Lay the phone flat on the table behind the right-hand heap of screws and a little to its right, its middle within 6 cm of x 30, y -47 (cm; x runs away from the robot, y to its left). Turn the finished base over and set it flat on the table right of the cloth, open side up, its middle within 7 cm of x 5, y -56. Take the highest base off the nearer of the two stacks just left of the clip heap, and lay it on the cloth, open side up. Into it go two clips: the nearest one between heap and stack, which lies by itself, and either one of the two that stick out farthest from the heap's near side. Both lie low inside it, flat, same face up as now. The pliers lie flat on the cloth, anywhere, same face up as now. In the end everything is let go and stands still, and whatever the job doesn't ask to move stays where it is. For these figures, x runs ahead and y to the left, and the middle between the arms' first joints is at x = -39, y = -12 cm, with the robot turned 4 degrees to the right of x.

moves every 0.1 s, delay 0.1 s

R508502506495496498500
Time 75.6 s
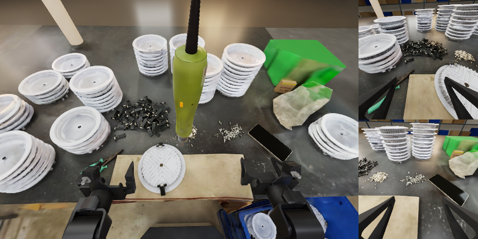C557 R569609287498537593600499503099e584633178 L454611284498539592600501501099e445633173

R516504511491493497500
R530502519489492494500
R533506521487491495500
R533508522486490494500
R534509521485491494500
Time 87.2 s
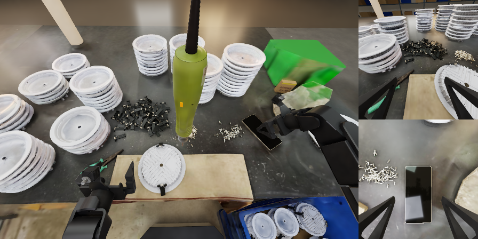C557 R597621326479590538587500549099e623582231 L454611284498539592600501501100e445633173

R501517498
R501520499498500499500
R501517499
R500515500
R497515501
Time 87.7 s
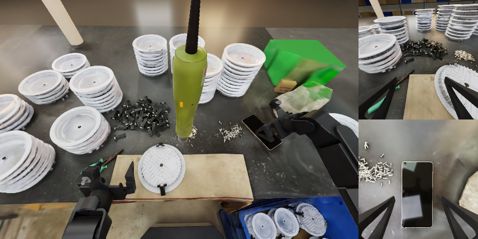C557 R598627326480590538587498549099e623583231 L454611284498539592600501501100e445633173

R495516500
R495516500
R494513501
R495511501
R495510500
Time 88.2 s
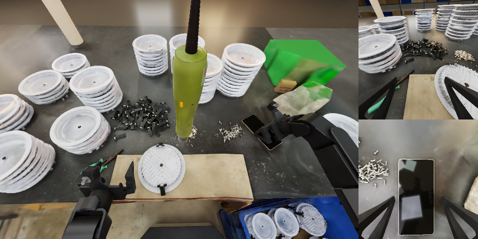C557 R599631326481590538587498549099e622583231 L454611284498539592600501501100e445633173

R495511500
R495510500
R494509501
R494507501
R494505502
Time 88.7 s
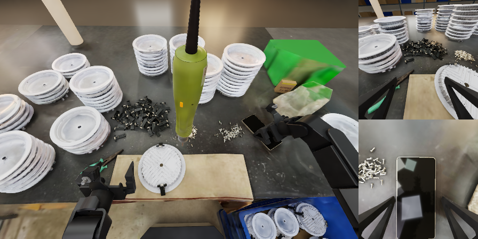C557 R599633326481591538587498549099e622584231 L454611284498539592600501501100e445633173

R495504502
R495504502
R495503502499500501460
R495503502499500501460
R497503502499501501460
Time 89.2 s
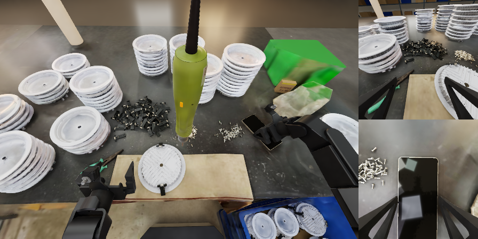C557 R598634326480591537587499550083e621584231 L454611284498539592600501501100e445633173

R500503502499501500460
R499503501499500500460
R499502500499500500460
R499502499
R498502499
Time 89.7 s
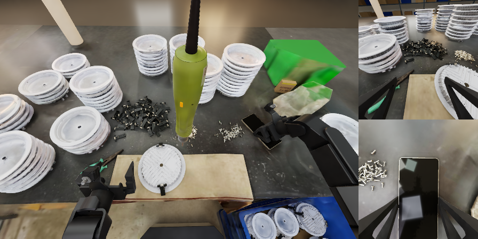C557 R598634327480590537587499549080e621584232 L454611284498539592600501501100e445633173

R498502499
R498502499
R499502499
R499502499
R499502499
R499502499
R499492499
R499481499
R495471515502504501490
R492462532504508501490
R486465545505510501490
R484473548506511501490
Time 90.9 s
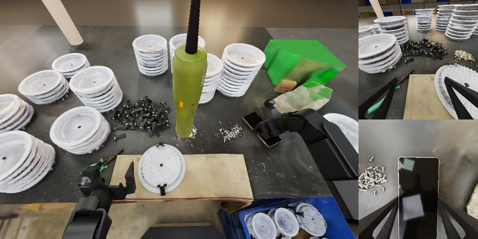C557 R596630331484592535591500541080e617582236 L454611284498539592600501501100e445633173

R490487539503511501490
R498493524501508501490
R503496519502506501490
R504497518504505500490
R503498515503504500490
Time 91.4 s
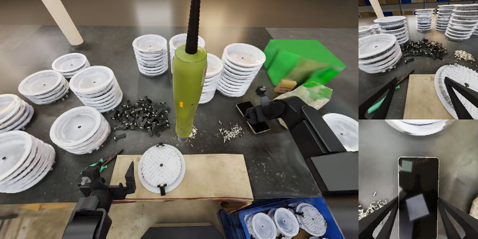C557 R591630343489592538596500529080e605576248 L454611284498539592600501501100e445633173

R497496514503503501490
R499490513503502501490
R501490510503501501490
R503493508503501501490
R503496506
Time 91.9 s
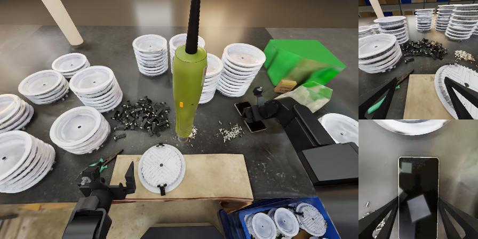C557 R591634346490592539597500525080e600573252 L454611284498539592600501501100e445633173

R502499504
R501501503
R501501502
hold
hold
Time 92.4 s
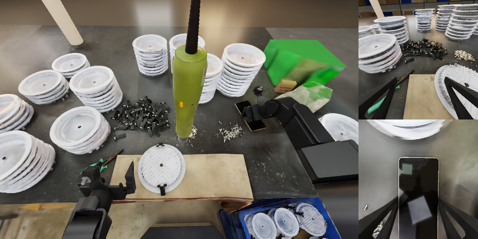C557 R591634348489591540597500525080e599571253 L454611284498539592600501501100e445633173

hold
hold
R501501501501500500521
R501501500501500500521
R501500500500500500520
R503500500500500500505
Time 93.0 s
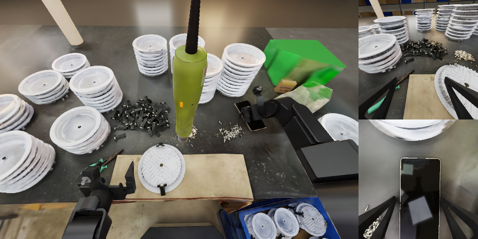C557 R590634348489591541597500526097e599571253 L454611284498539592600501501100e445633173

R504500500
R505500500
R505500500
R505490498
R505480497
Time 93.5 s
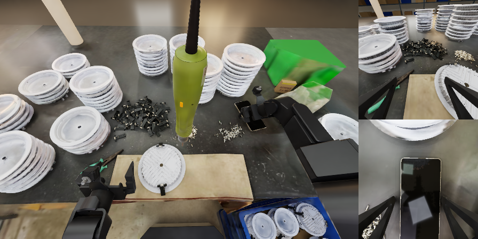C557 R590634348490592539597500526099e599572252 L454611284498539592600501501100e445633173

R501468494506498500500
R502455492510497500500
R499453494511495500500
R492461486515491498495
R486469478519488496495
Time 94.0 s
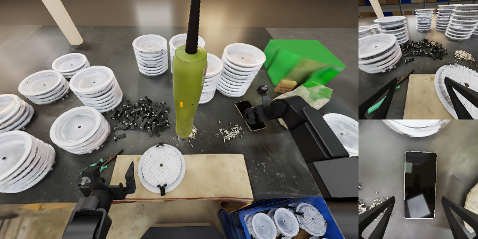C557 R590625341491591541596496528098e609579244 L454611284498539592600501501100e445633173

R491482480513491497500
R493483476513491496495 L506501498497506503500
R491474476518489496500 L513502495493512506500
R489475467520486494493 L514500494492515508491
R491482463518487493500 L515494496494516508491
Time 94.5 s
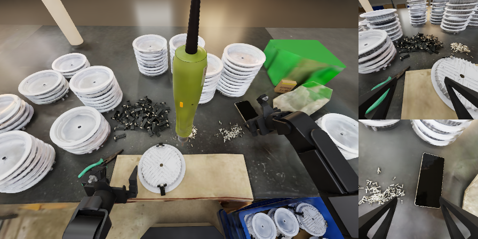C557 R585622330488581557589483542088e619589230 L458614282506548588599505490097e441632174

R487479464518487495494 L515490497496516508491
R485475465519487495500e521508461 L515492497495516508500
R487476464519487494493e520506461 L515494496494516509493
R486478463518487495495 L515493497494516509495
R487479462517487494493 L515495497494516508492
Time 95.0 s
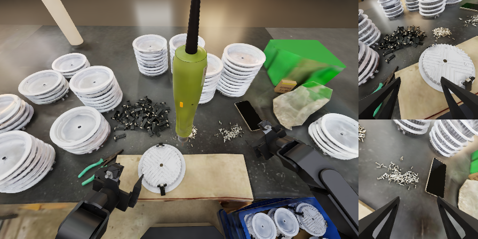C557 R580621313482565574577463552078e630594211 L466614278523562575591514461082e428627181

R487478462517487494500 L515497497493516508495
R486478462517487494494 L514499496493516508493e470478529
R485479461517487495500 L513500499493515509500e467473532
R485479461517487495493 L510503497492516511493
R486480461517487494495 L514502498492516508495
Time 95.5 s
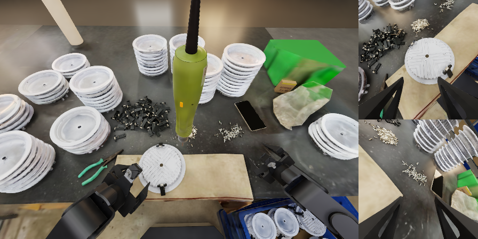C557 R574618296472547584562442553068e637593196 L475614274534574557573517434070e416619194

R485480461516487494493 L513503498492515508492e481472534
R484481460516487495500 L512503499491515509495e479467537
R482481460516486495493 L508503499492515511493
R482484459515487495500 L512502499492514509500
R487484474510491497500 L508503500494508505500e486469526
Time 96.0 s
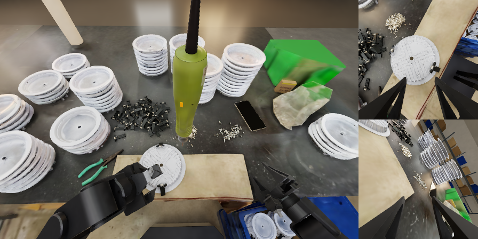C557 R569615279459527587545423545056e643589183 L484614271538586534548513413058e410607209

R484487473508491498495 L502502502496508507495e487468526
R482482470514489496495 L503503498493511508495
R484487471509491497500 L506502500495509507500
R482490471508491498494e502498486 L507501502496508506495e498472525
R479483469513490497494e500500485 L509503498493511506495e499467529
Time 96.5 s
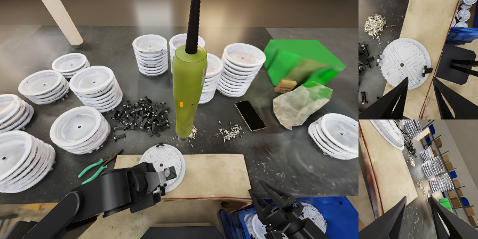C557 R563614267449517584533413538049e644587177 L489615268535592519530508405050e407594222

R481486471509492499500 L503502502496509507500
R480485476509493500494 L500501505497506506500
R481483479510493500494 L503503501496505504500e502478517
R480488477507493501500 L505501502497505504500e502474519
R483487482507494501500 L502498503498504504500
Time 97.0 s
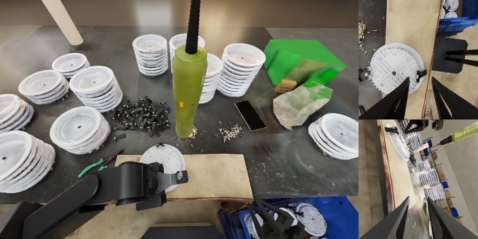C557 R557614256441509580524407527038e644588172 L493616266529595506515501401046e408584231

R486485486506495501500 L500500503498503503500
R489486490504497501500 L500502502498502502500e499480510
R490486491504497502500 L501499503e498475511
R490485491504496502500 L495497505
R489487490504496502500 L494499504
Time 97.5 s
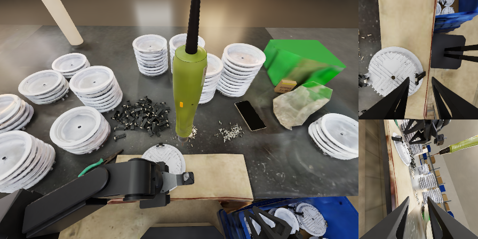C557 R554613251438505578521405523038e643589170 L494616266527596502509499400046e408575237

R489486489505496501500 L496501501e496481505
R489486490504497502500 L498501502e496474507
R490486490504497502500 L494499504
R492485493503497502500 L499498503
R494486495502498502500 L501501499e499490503
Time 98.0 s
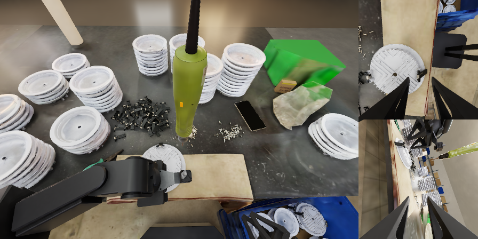C557 R552613248436503577520404521038e642590169 L493616267525597502510500400046e407569238

R495485497503498502500 Le499490503
R495486496502498502500 L498500501
R495486497502498502500
R495486497502498502500
R497489498
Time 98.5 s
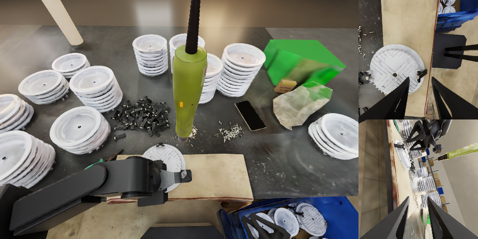C557 R551612248436502577521404520038e642590169 L493616267526597502510499401046e407567239

R499494499
R499497500
hold
hold
L500503499
L500507498
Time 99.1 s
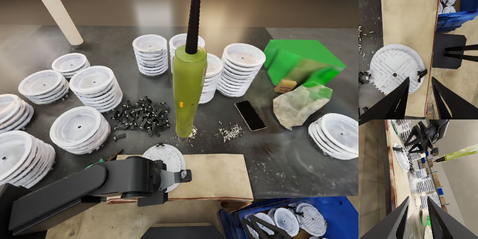C557 R550610247435501576522404520038e642590169 L493616267526597502510499401046e407567239

L497512498
L495516499e498491501
L494516499e498488502
L493512501
L499506504
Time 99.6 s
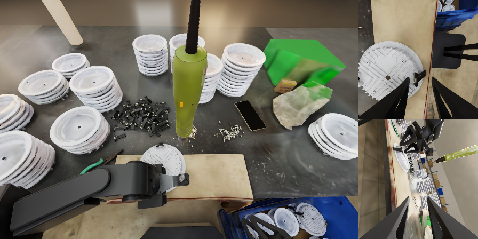C557 R550610247435501576522404520038e642590169 L492621266526596501510498401046e406565239

L500506502
L500508500
L500509499e502496502
L500509499e502494503
L498506500
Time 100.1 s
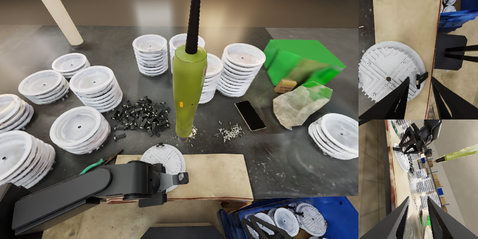C557 R550610247435501576522404520038e642590169 L492624266527596501511498401046e406564239

L499500504
L499500504
L498500504
L498500503
L499499503501500500460
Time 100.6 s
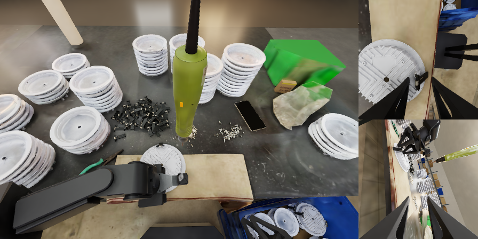C557 R550610247435501576522404520038e642590169 L492625266526597501510498401046e407563240

L499499503501500500460
L499499503501500500469
L500500501501500500489
L500501501501499500489
L500501500500500500489
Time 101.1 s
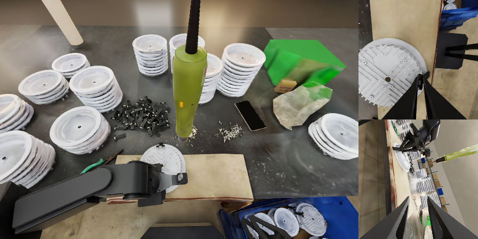C557 R550610247435501576522404520038e642590169 L491625267526597502511499401012e406563240

Le500496501
hold
hold
hold
hold
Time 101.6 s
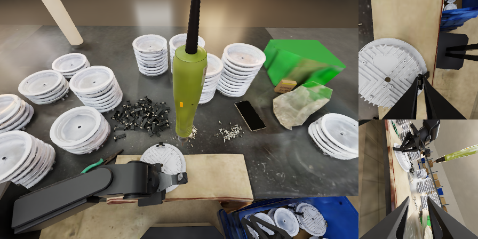C557 R550610247435501576522404520038e642590169 L491625267526596502510500401012e406562240

L500491500
L500483500
R494499502501499500500 L509473497
R488499505 L520467492
R489498505501499500500 L523472489502505498491
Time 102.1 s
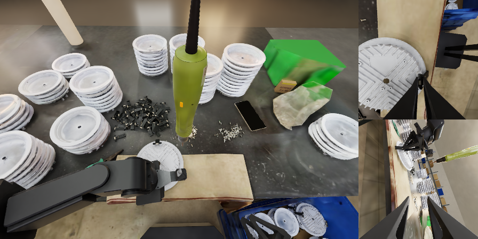C557 R549610248434502575520404519038e642591169 L490620267524597501515498401010e407559241

R485498503500498502495 L532481484502507497491e517489515
R482499503500497501495 L537489480501506498491e523492518
R480497505 L538491477501508499491
R481497505501498502500 L536493477500507498491
R483498503 L528494481500505498491
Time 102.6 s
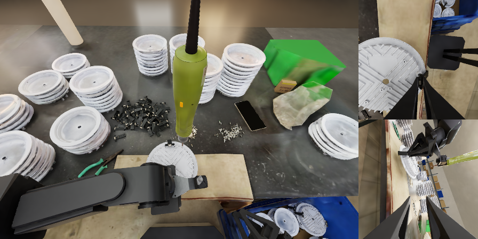C557 R543609251432501574519404519033e639595173 L503614263525597502511499401010e414556247

R486498503 L524495483500505499491e519490512
R487499502500499501500 L521496483500505499491e518487512
R488499501 L517494486501506500491
R491498501 L514494490501505498491
R491499500500498502500 L512496489500504499491
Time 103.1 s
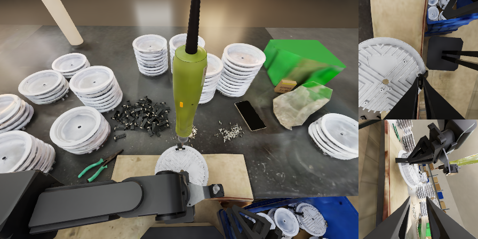C557 R539609253431501573518403519033e637599176 L510614259525597501509499400010e421554251

R490499500 L512496489500503499491e511490507
R489500502 L514495488500504499491e513488508
R489501502 L513494489501505500491
R490501502 L513494490501504498491
R493501500 L510496490500504499491
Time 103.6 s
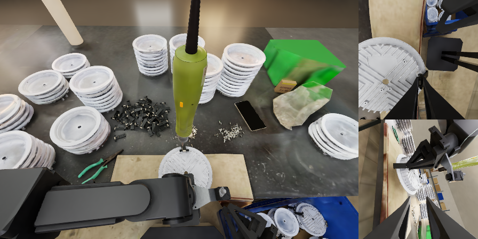C557 R536608253430501572518404519033e635601178 L513613258525597501509499400010e424552253

R495502500 L507496491500504499491
R496502499 L507496492500503499491
R496502499 L506496492500503499491
R496502499 L507496492500503499491
R496502499 L505497494
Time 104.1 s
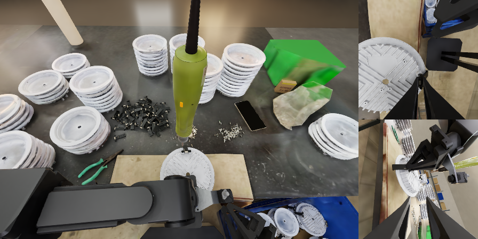C557 R536608253430501572519404519033e634602178 L514613256525597501507499400010e424552253

R497502500 L503498497
R499502500
hold
hold
R499507500506500497500
R498513500512500495500
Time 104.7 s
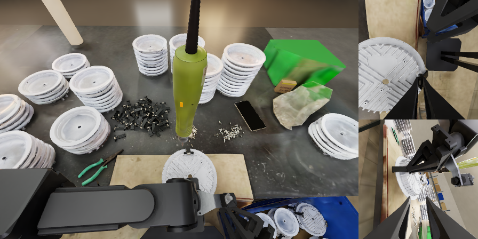C557 R534607253430499571518403516033e633603178 L515613255526597501506499400010e425551254

R498524501512501494500
R499531500511502493500
R500532499511502493500
R500531499512503493500
R497526504507503495500
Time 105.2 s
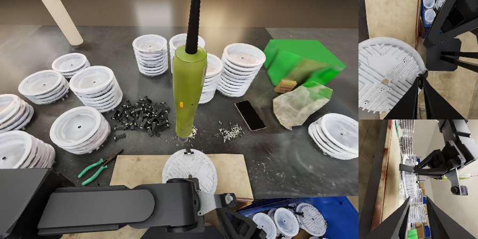C557 R532612253429484569509401486033e628608177 L515613255526597501506499400010e425551254

R494521508501502497500
R494511508502501498500
R495504509
R496503508
R496503507
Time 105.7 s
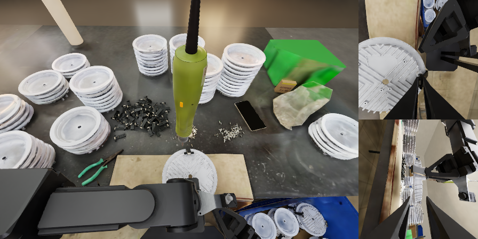C557 R529617255430481569506402479033e623613177 L515613255526597501506499400010e425551254

R498504505
R498503506
R497503506
R497503506
R499503504
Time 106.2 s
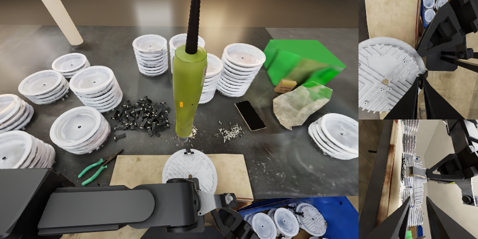C557 R527616258430481569506402479033e622614179 L515613255526597501506499400010e425551254

R501505502
R502505501
R502505501
R502505501499500499467
R502504501499500499467
R501502501499500499481
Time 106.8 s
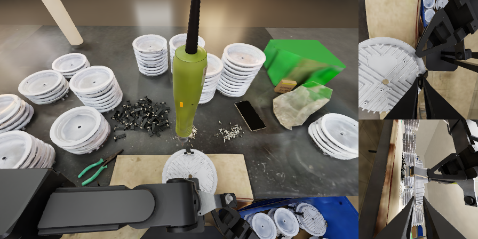C557 R527618258430482569505402480011e621615179 L515612255526597501505499400010e425551254

R501497500
R500496500
R500497500
R500496500
R500497500
R500497500
R500497500
R501497500
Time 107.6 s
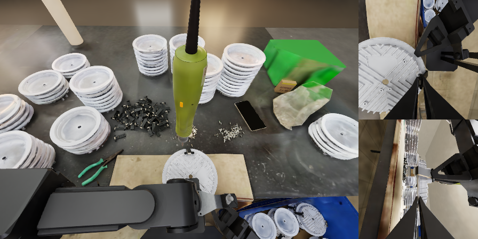C557 R527619258430484570504402481003e621615180 L515612255526597501506499400010e425551254

R501498500
R500498500
R500498499
R500498499
R500498499 L500500500500500500534
L500500500500500500534
L499500500500500500527
L499500501500500500507
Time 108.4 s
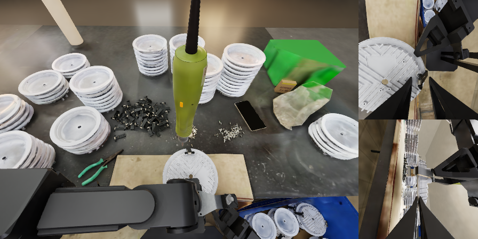C557 R527618258430484570504402481003e622614180 L515612255526597501505499400038e425551254

hold
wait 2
L500489500
L500479500
L488475503501498499500
R500504501 L475476502502496499500
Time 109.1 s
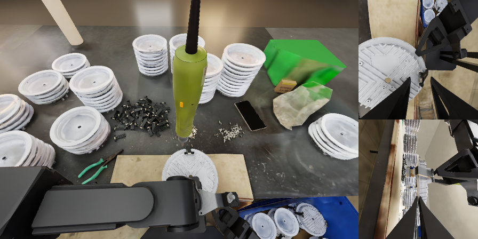C557 R527617258430483569505402480003e622614180 L515608255525597500506498400041e424549253

R501504501 L468484501501495500500e469479484
R507503501496501501498 L468489500500495499500e470480482
R512502501492502503498 L465493501501495501500
R515499500491502504498 L459498499500493501500
R512497498495501503498 L473499498499496500500
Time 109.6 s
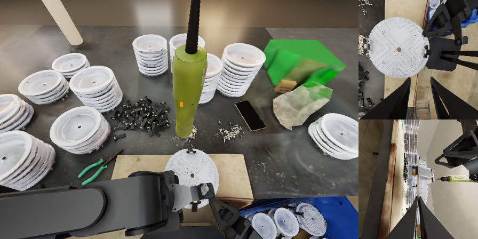C557 R529618259431486571508401488003e623613179 L500602257526597504516500401041e411541245

R513496499494501503498 L474498499500496500500
R516497500490502505498 L470497502500494500500
R520496499490502505498 L460496504500492500500
R514496498494501503498 L473496503500494500500
R513496498494501503498 L477496505500495500500
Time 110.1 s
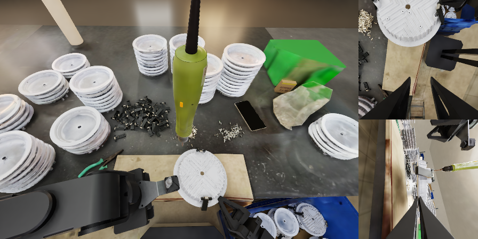C557 R535617259434492574515401502003e628609177 L484601259525597506527499404041e398540235

R516497499491502505498 L473496508500494500500
R520496499490503505498 L461496514500489500500
R514497499494502503498 L472497512500491500500
R513496499495501504498 L475496517501491500500
R516496499492502507498 L473495520501491500500e490492485
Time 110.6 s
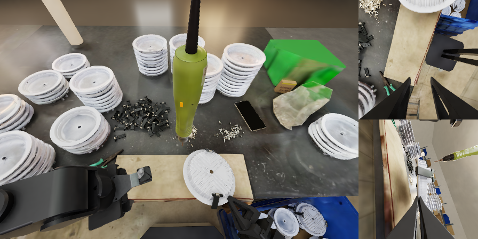C557 R542616259437497577524404516003e632604175 L472600261524597508535499406041e390538225

R522496499492503506498 L464495526501487500500
R515497499495502503498 L472497520500490501500
R514497499496502505498 L475500519499491500500
R517496499494503509498 L473499523500490500500
R523497499493504508498 L465498530500486501500
